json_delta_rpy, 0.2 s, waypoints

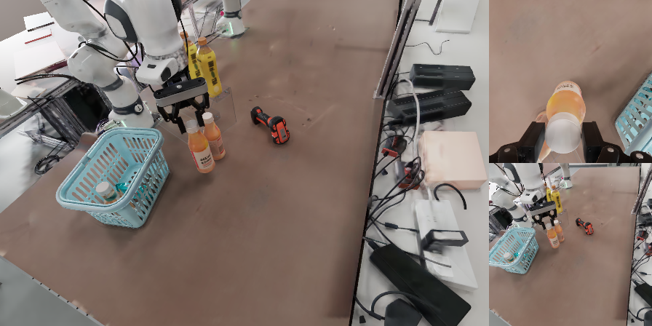R 464 -165 251, 0 0 -100, -70 -71 0, 39. Camera 874 -607 718, -33 57 -75, 92 38 -11

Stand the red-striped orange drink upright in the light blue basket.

{"arm": {"position": {"x": -13.3, "y": -4.1, "z": 67.8}, "rotation": {"roll": 0.0, "pitch": 0.1, "yaw": 1.2}, "grip": 0.01}}
